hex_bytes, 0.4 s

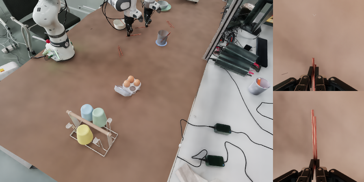R -16 809 1144, 0 100 -1, 31 -1 -95, 8. L 143 819 1308, 1 100 -2, 31 -2 -95, 8. Camera 871, 5 82 58, 100 -6 0

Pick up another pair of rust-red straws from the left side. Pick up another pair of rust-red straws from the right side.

8416098087FE8037F5E9C7D58388DE8157FB7FDEAC
